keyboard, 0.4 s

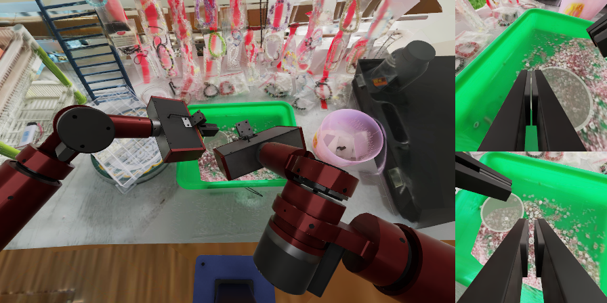R 29 399 204, -24 81 54, 92 2 38, 5. L -44 424 255, 73 60 33, 41 0 -91, 1. Camera 479, 0 91 41, 100 0 0

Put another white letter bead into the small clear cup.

R> a44 f14 w16 i13 q10 j7 x4 L> x1
